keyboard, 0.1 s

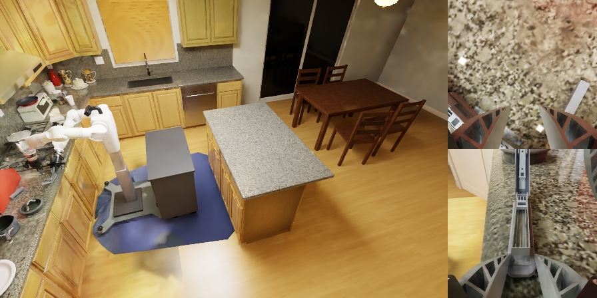R -1517 1436 1389, 12 50 -86, -99 0 -14, 27. L -1590 1380 1344, -6 99 -8, -81 0 59, 29. Camera 1444, 0 64 77, 100 0 0

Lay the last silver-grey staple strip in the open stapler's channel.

R> x27 L> a5 f2 w4 e3 x3
